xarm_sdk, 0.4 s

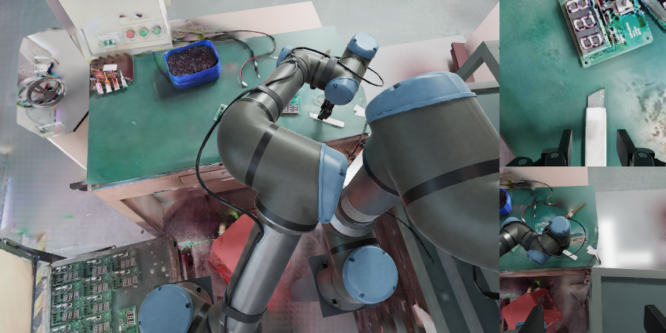R 258 -443 1181, 47 1 -88, 0 -100 -1, 87. L 550 -314 501, 7 13 -99, 86 -52 -1, 43. Camera -11 48 1373, 41 -7 -91, -17 -98 0
right.set_servo_cartesian([258.4, -443.3, 1180.8, -179.2, -27.8, -0.4])
right.set_gripper_position(844)
left.set_servo_cartesian([550.1, -313.9, 500.6, -179.5, -8.2, 58.8])
left.set_gripper_position(419)

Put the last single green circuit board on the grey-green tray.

left.set_servo_cartesian([554.9, -210.7, 534.1, -179.8, -16.2, 58.9])
left.set_gripper_position(416)
